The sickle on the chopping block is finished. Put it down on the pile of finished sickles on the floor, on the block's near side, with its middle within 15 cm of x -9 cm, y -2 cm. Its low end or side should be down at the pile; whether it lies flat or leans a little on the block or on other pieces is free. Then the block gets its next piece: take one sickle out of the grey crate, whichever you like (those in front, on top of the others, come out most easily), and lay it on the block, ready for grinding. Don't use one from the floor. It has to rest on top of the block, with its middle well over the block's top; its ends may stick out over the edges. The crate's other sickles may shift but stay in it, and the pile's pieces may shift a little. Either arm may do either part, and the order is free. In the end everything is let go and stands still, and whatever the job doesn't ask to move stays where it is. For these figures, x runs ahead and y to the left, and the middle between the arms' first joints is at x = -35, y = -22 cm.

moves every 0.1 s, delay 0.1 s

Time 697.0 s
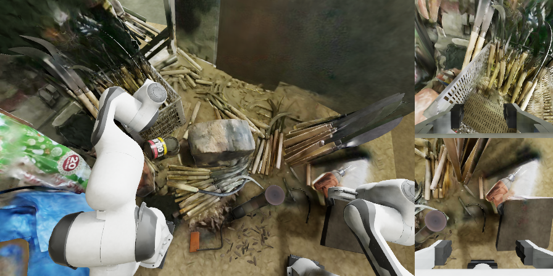C568 R644711267501600503597500476079e615628153 L420697369446578532539490592049e447622240

L479510548506502502500
L484508540505502500500
L483512541505502500500
L482514542505502500500
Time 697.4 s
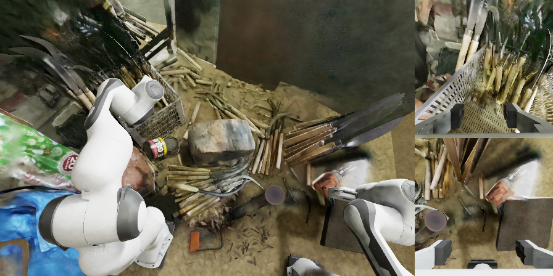C568 R644711267501600503597500476079e615628153 L414700379444575535540489591049e438623250

L479516545506502501500
L483512537505501500500
L481513538505501501500
L479512537505501502500
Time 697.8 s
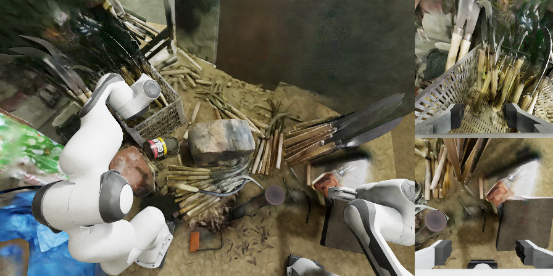C568 R644711267501600503597500476079e615628153 L409706387443573538543486589049e428626259

L479511537505500502500
L482511535504500501500
L488507529504500501500
L491505526504500501500
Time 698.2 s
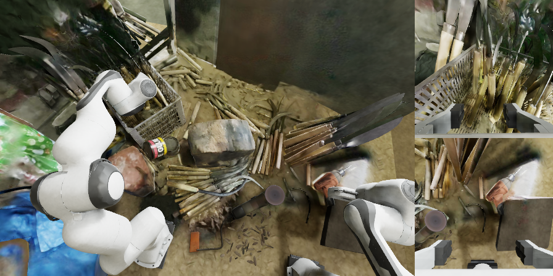C568 R644711267501600503597500476079e615628153 L403711395442571541544485589049e421630266

L492502523504500501500
L492500521504500502500
L492499519504500502500
L492499518504499501500
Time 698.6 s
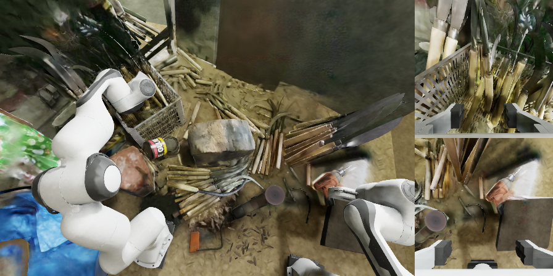C568 R644711267501600503597500476079e615628153 L401714399442569542545485588049e417633270

L493499518503499501500
L493499518503500501500
L493499518503500501500
L494498516503500501500
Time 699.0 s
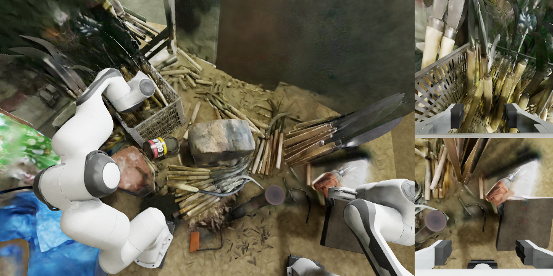C568 R644711267501600503597500476079e615628153 L399715401441569542545484588049e416635272

L495497513503499501500
L497495511503499501500
L498494510503499501500
L498493510503500501500
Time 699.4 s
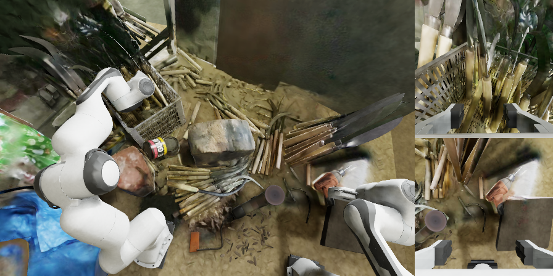C568 R644711267501600503597500476079e615628153 L398716402441569542545485588049e415636273

L498493509503500501500
L498495508
L498497505
L499500503
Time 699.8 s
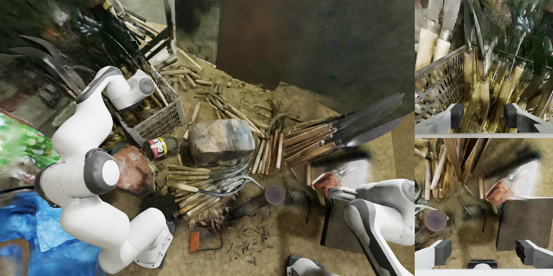C568 R644711267501600503597500476079e615628153 L398714404440567544545483588049e415636274

hold
hold
hold
hold
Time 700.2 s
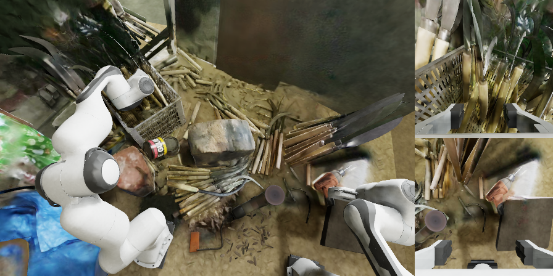C568 R644711267501600503597500476079e615628153 L398715405441567544545483588049e414637274

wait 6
L491509506
L482519512
L483520512
L480529518
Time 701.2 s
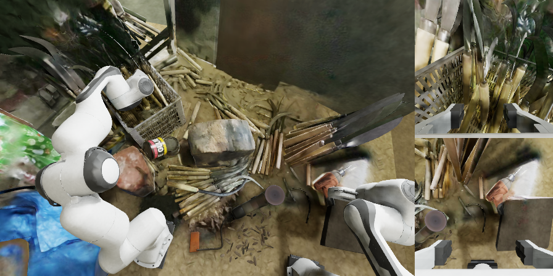C568 R644711267501600503597500476079e615628153 L395716405439566544545483588049e413638275

L480531521
L480531522
L482528522
L489519517
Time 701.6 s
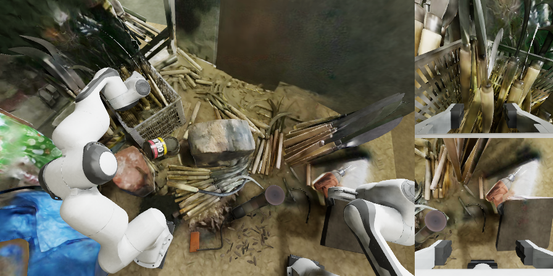C568 R644711267501600503597500476079e615628153 L388724409439566543545484588049e409643280

L491515515
L493511514
L493509512
L493509511
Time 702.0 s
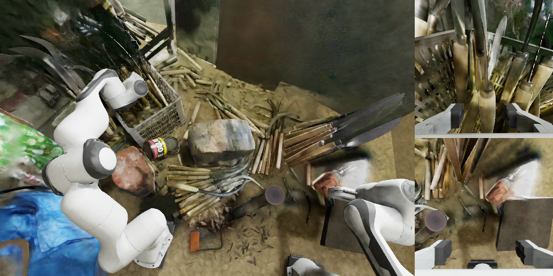C568 R644711267501600503597500476079e615628153 L385729412439567543544484588049e407648284

L494509510
L494509510
L495509510
L495508510
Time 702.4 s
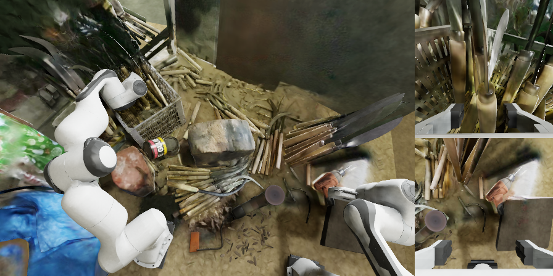C568 R644711267501600503597500476079e615628153 L383731414439567543544484588049e406650286

L496507509
L497505507
L499503506
L500501505
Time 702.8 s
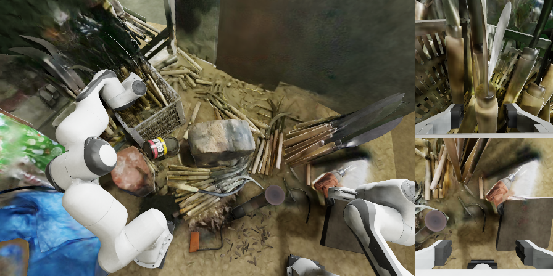C568 R644711267501600503597500476079e615628153 L382733415439567543544484588049e405651287

L500500505
L500500504
L500501503
L499502502
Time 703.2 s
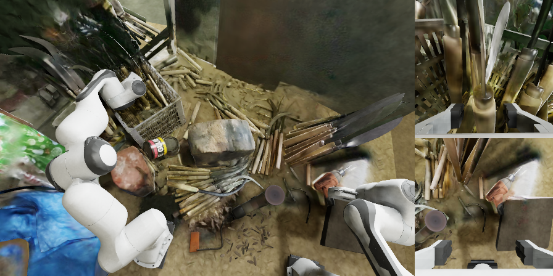C568 R644711267501600503597500476079e615628153 L382733416440567544544483588049e405652287

L500502501
L500501501
hold
hold
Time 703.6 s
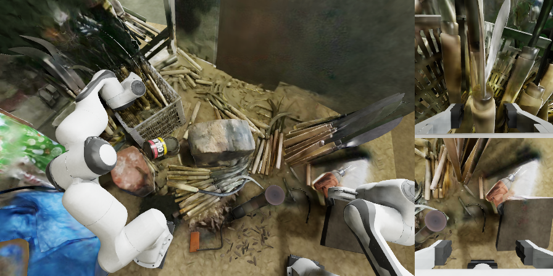C568 R644711267501600503597500476079e615628153 L382734416440567544545482588049e405652287

hold
hold
hold
hold
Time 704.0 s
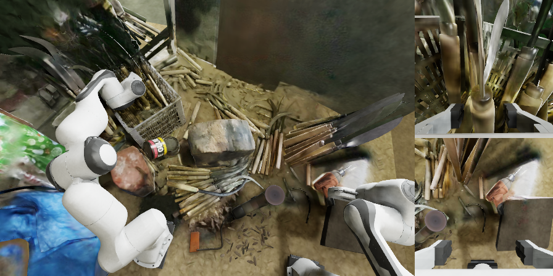C568 R644711267501600503597500476079e615628153 L382734416440567544545483587049e405652287

L500499499500499500460
L500499499500499500460
L500499499500499500466
L500499499500500500474
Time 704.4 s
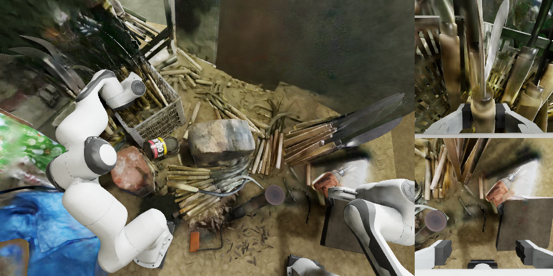C568 R644711267501600503597500476079e615628153 L382734416440567544545483587026e405652287

L500499499500499500474
L500499499500500500474
L506486494
L511472489
L519452481
L525435473
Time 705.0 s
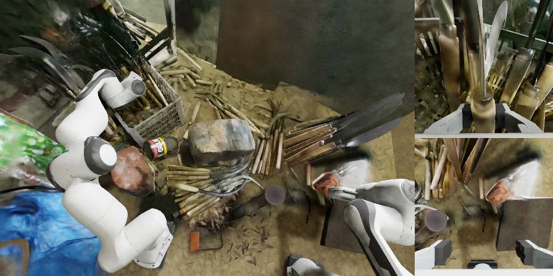C568 R644711267501600503597500476079e615628153 L383732417441567545545482587026e405651286

L528424465
L520441467
L521443465
L520445464
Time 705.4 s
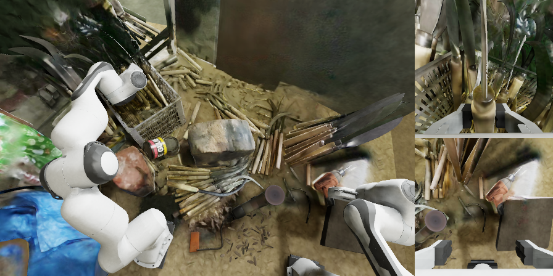C568 R644711267501600503597500476079e615628153 L390713413441567546546480587026e411642279

L521440464498498501490
L521432464
L522428464498498502490
L523428463498499502490
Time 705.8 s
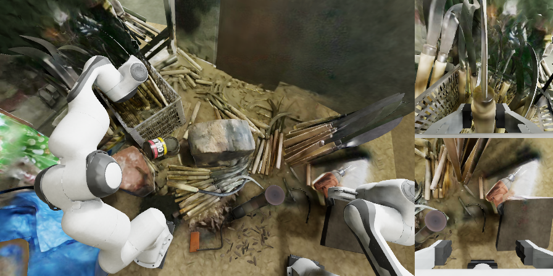C568 R644711267501600503597500476079e615628153 L397695408442567546545480587026e418634270

L523429464498499502490
L522431464498499502490
L521433465498499502490
L518441468498498502490
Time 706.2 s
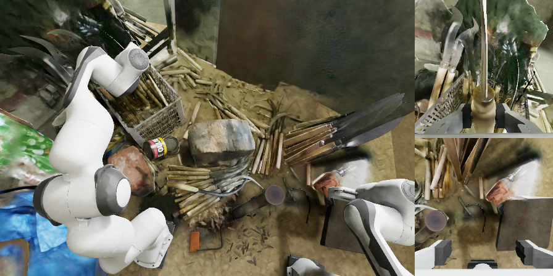C568 R644711267501600503597500476079e615628153 L405673402442567546546480587026e427627261

L516447472498498502490
L509466480498498502490
L504483486
L500496491
